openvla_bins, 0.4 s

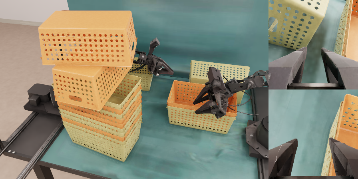R 242 67 957, -75 44 49, 5 -70 71, 41. L 179 -88 1193, 93 35 11, -6 43 -90, 18. Camera 807, -4 -80 -60

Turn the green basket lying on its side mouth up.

162 111 138 120 142 125 114 147 133 147 121 131 145 0
